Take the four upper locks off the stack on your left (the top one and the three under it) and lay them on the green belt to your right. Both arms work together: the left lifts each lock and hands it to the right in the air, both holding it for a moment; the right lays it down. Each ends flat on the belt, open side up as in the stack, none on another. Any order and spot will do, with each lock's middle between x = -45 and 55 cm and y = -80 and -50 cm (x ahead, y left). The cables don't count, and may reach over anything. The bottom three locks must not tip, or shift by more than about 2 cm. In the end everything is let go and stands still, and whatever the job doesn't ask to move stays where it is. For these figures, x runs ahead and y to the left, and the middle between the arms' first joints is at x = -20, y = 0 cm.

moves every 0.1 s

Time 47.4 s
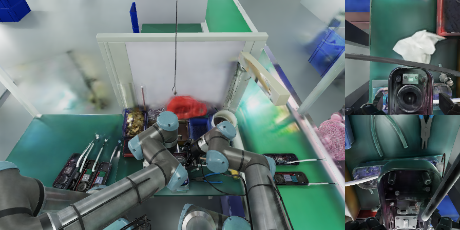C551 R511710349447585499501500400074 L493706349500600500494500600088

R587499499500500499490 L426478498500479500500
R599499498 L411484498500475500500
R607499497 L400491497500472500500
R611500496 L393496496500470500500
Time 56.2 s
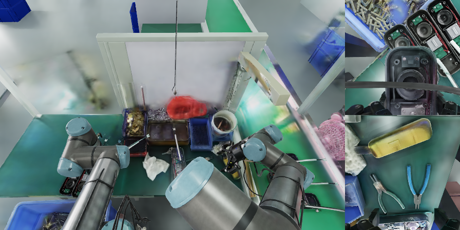C551 R554717349448586499501499400088 L419711345500600500429500571073

R399477505500500501500 L612500501501532500490
R401467503 L612500500500532500490
R410459502 L612500500500532500490
R417454501500500502500 L613500500500532500490
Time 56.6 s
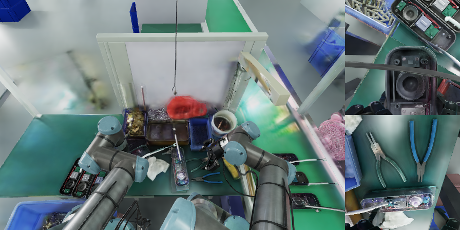C551 R530711349448585499501499400088 L446711346500600500451500587073

R432452501 L613500500500531500490
R444452501 L613500501500531500490
R460461500 L608499502501530500490
R472470500 L603499502501529500490
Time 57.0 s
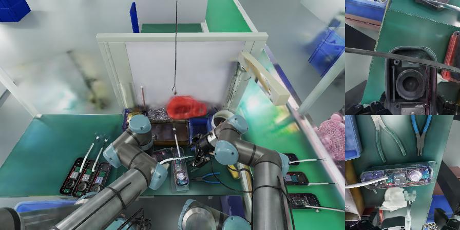C551 R516700349447585499501499400088 L473711348500600499475501597073

R483480500 L590499502501525500490
R490488500 L578499502501522500490
R495493500 L560499501501516499490
R497495500 L544499501501512499490
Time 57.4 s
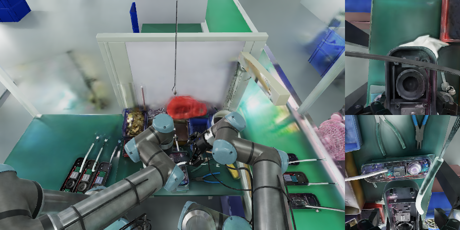C551 R513697349447585499501499400088 L492711349500600500493500600073

R498497501 L528499501501507499490
R499497501 L517499500500504500490
R499498501 L510499500
L505500500
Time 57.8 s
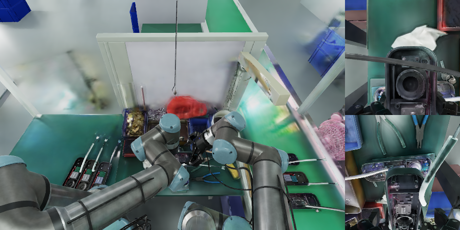C551 R513696349447585499501499400088 L497711349500600500498500600073

L503500500
hold
hold
hold
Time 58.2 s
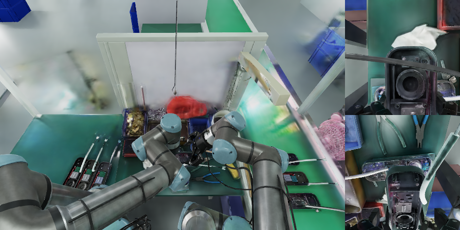C551 R513696349447585499501499400088 L497711349500600500498500600073

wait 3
R496506500
R492512500
R484523500
R478532500500499500500
R475536500
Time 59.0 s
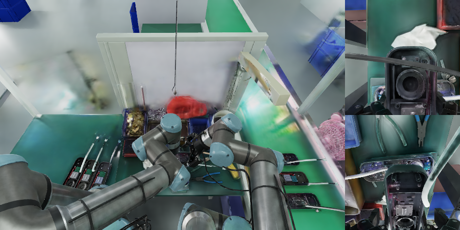C551 R510701349447585499501500400088 L498711349500600500498500600073

R474537499
R478530499
R483523499
R489515499500500500463
